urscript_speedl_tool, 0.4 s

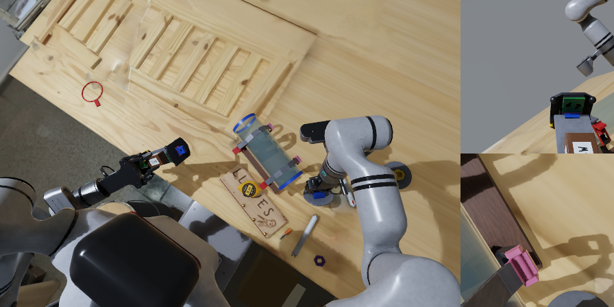R 185 695 35, 4 98 -22, 99 -1 15, 45. L -269 581 98, 89 3 46, 39 48 -79, 30. Camera 763, -10 97 20, 99 10 0

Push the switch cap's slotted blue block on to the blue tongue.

speedl(in_tool([0.002, -0.001, 0.023, 0.00, 0.00, 0.00]), a=5) # right
rq_move(76) # right
speedl(in_tool([0.000, 0.000, 0.000, 0.00, 0.00, 0.00]), a=5) # left
rq_move(255) # left
